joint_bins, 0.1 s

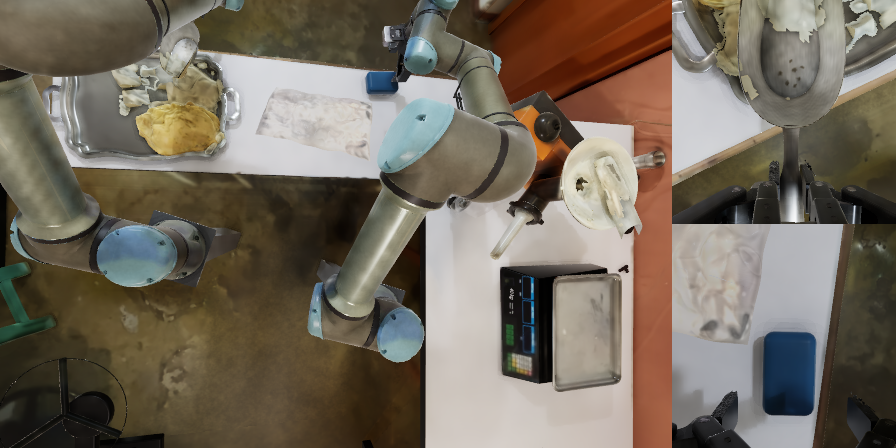R joints 92 -38 74 -125 -90 68, 745 -124 139, 0 1 -100, 91 41 0, 87. L joints 94 -51 93 -132 -91 12, 643 454 168, -1 0 -100, 13 99 0, 19. Camera 137 41 1051, 7 -16 -98, 32 -93 18

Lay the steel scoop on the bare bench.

128 128 128 128 128 128 255 128 128 128 128 128 128 28
